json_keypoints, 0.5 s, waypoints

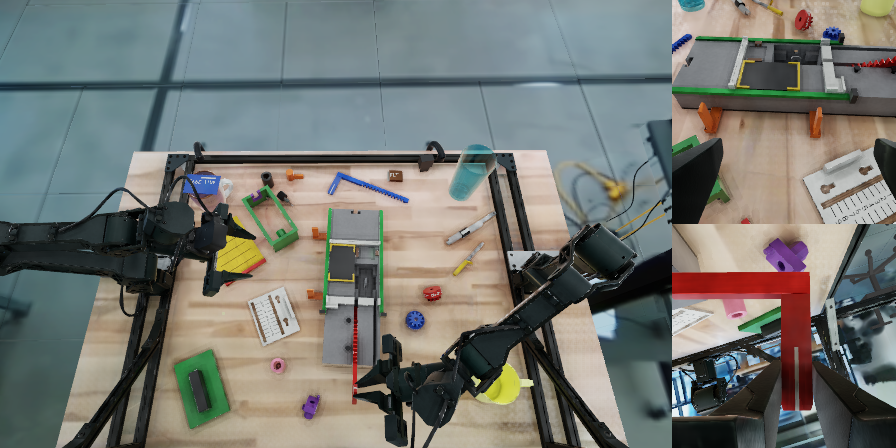R -247 -30 141, -11 85 -51, -95 5 29, 16. L 12 198 179, 2 -84 -54, -100 -2 0, 81. Camera -262 10 937, 42 0 -91, 0 -100 -1
{"right": {"points": [-234.1, -132.3, 202.3, -230.0, -31.0, 135.8, -264.2, -29.1, 146.2]}, "left": {"points": [10.3, 299.0, 243.6, -38.0, 197.2, 178.5, 63.0, 199.3, 178.6]}}

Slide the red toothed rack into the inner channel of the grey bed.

{"right": {"points": [-267.7, -130.7, 132.9, -253.1, -29.4, 69.5, -273.0, -28.4, 69.7]}, "left": {"points": [10.2, 299.0, 243.5, -38.1, 197.2, 178.4, 62.9, 199.3, 178.5]}}
